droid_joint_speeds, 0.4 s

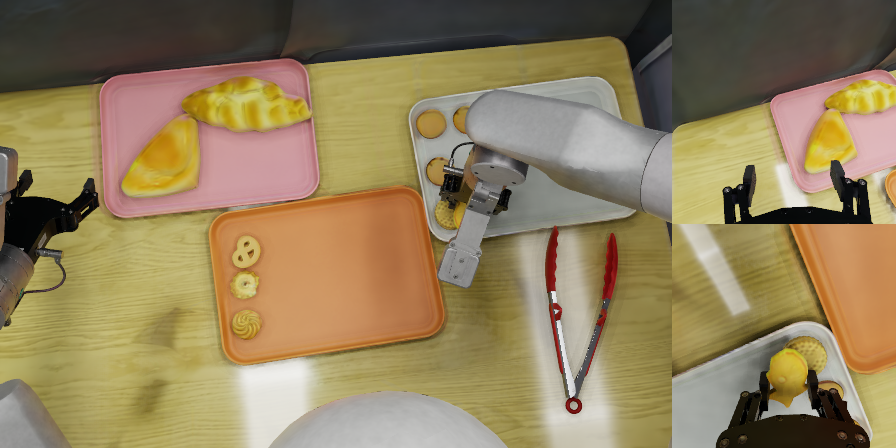R joints 89 42 -123 -91 -9 -13 55, 401 -202 48, 0 0 -100, 41 91 0, 36. L joints 2 9 -23 -116 22 52 -58, 461 312 183, 78 -24 -58, -28 -96 1, 71. Camera 113 25 1140, 25 -4 -97, -15 -99 0

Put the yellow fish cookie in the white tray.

[-0.04, 0.06, -0.02, 0.18, -0.07, -0.20, -0.09, 0.74, 0.00, 0.00, 0.00, 0.00, 0.00, 0.00, 0.00, 0.00]
